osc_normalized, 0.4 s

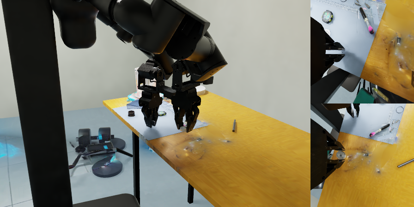R 305 -269 82, 0 0 -100, 43 -90 0, 31. L 249 -70 23, 0 0 -100, -87 -50 0, 14. Camera -104 -1106 490, 32 89 -33, 94 -34 0

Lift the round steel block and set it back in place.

[0.000, 0.000, 0.000, 0.000, 0.000, 0.000, 0.63, 0.001, 0.001, -0.049, 0.000, 0.000, 0.000, 0.74]
